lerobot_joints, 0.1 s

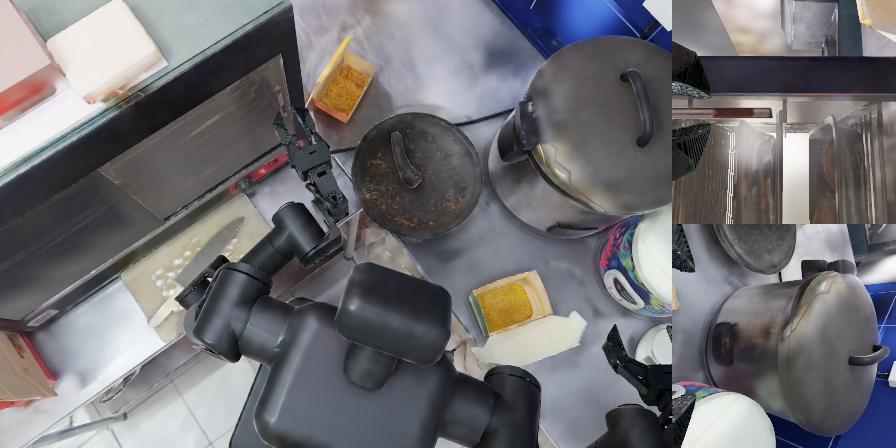R joints 21 -23 -71 -152 6 74 95, 269 -456 416, 78 26 -57, 34 -94 3, 95. L joints 4 22 -18 -134 -155 -27 -81, 454 341 351, 68 73 -9, -73 68 -1, 23. Camera 7 49 1428, 22 9 -97, 36 -93 0
{"right_j1.pos": 21.4, "right_j2.pos": -23.3, "right_j3.pos": -71.5, "right_j4.pos": -151.7, "right_j5.pos": 6.1, "right_j6.pos": 74.3, "right_j7.pos": 95.1, "right_grip.pos": 100, "left_j1.pos": 4.1, "left_j2.pos": 22.1, "left_j3.pos": -18.4, "left_j4.pos": -133.6, "left_j5.pos": -155.0, "left_j6.pos": -27.0, "left_j7.pos": -81.0, "left_grip.pos": 24}

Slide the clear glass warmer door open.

{"right_j1.pos": 21.4, "right_j2.pos": -23.3, "right_j3.pos": -71.5, "right_j4.pos": -151.7, "right_j5.pos": 6.1, "right_j6.pos": 74.3, "right_j7.pos": 95.1, "right_grip.pos": 100, "left_j1.pos": 3.8, "left_j2.pos": 22.5, "left_j3.pos": -17.4, "left_j4.pos": -133.3, "left_j5.pos": -154.1, "left_j6.pos": -27.0, "left_j7.pos": -80.3, "left_grip.pos": 0}
